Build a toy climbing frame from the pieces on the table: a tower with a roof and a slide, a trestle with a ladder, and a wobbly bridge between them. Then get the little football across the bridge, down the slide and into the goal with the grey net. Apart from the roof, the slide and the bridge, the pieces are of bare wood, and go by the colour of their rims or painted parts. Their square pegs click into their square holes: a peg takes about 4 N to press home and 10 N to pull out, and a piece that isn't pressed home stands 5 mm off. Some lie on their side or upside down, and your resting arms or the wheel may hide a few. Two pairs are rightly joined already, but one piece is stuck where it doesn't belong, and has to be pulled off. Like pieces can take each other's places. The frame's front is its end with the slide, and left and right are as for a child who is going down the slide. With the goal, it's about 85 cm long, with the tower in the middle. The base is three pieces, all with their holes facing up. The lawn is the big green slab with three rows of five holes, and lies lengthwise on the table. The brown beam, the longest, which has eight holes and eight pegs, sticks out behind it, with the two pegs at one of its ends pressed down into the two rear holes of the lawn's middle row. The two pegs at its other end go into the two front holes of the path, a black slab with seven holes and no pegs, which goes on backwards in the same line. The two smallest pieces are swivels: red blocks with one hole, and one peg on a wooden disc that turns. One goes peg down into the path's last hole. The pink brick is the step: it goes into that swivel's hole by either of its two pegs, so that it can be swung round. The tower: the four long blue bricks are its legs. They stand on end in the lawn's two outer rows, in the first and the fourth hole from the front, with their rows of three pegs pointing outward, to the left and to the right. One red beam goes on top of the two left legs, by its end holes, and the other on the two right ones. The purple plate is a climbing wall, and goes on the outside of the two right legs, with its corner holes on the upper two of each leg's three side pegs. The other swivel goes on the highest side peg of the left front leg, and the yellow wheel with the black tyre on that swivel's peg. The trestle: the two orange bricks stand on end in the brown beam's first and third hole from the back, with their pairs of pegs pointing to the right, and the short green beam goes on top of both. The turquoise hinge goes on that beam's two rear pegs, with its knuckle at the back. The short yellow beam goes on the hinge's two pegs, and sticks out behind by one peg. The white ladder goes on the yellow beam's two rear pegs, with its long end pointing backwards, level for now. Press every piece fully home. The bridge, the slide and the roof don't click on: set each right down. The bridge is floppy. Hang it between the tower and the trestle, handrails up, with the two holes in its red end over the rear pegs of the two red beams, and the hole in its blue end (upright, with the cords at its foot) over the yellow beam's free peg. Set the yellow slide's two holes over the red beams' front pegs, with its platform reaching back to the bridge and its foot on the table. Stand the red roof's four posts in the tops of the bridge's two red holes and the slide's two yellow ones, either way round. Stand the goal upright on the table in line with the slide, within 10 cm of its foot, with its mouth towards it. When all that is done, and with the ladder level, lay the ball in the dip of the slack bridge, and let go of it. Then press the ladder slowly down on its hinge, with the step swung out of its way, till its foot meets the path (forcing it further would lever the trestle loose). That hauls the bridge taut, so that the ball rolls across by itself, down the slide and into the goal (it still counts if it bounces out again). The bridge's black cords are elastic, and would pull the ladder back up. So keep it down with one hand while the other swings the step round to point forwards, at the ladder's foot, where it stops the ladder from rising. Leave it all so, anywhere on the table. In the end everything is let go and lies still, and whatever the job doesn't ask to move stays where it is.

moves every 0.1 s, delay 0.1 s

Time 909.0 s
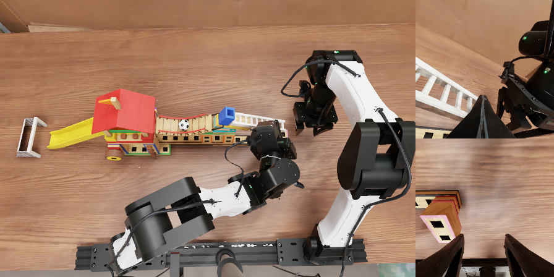C570 R569695325501596474600498499044 L544678328521516596586450490000

L499504500
L498502500
L498501500
hold
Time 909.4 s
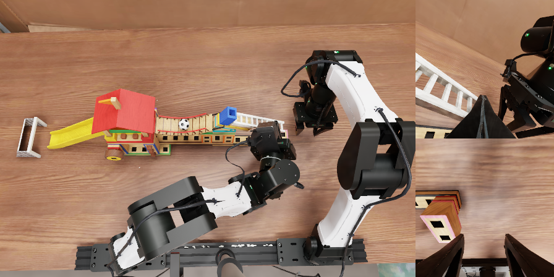C570 R569695325501596474600498499044 L544679328521516597586451490000

hold
hold
L499502500
L499502500
L499502499
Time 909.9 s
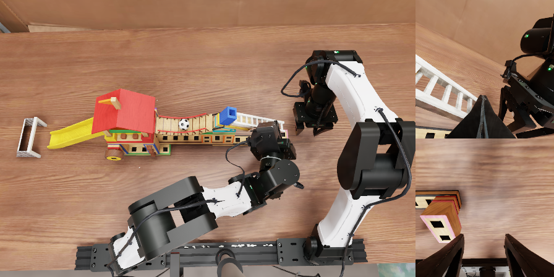C570 R569695325501596474600498499044 L544678328520515597586451490000

hold
hold
L499502500
L499502500
L499502499
L499502500
L499502500
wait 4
L499503500
L499503501499500501500
L500505500
L501507500499500502500
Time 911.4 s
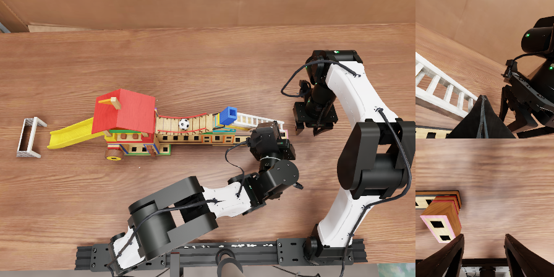C570 R569695326501596474600498499044 L544679328520515597587451490000

L501510500
L501512500500500503500
L501511500
L500511500500500503500
